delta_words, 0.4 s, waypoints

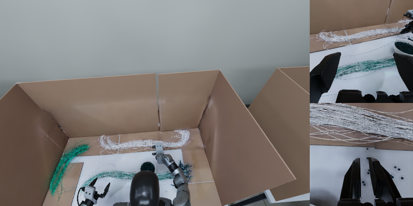R 11 1048 453, -7 79 61, 99 0 11, 12. L -328 910 217, 31 26 91, 95 -4 -31, 82. Camera 1089, -2 73 68, 100 2 0

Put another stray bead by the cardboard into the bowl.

R right 6 down 8 away 14 tipaway 1 cw 3 close 1
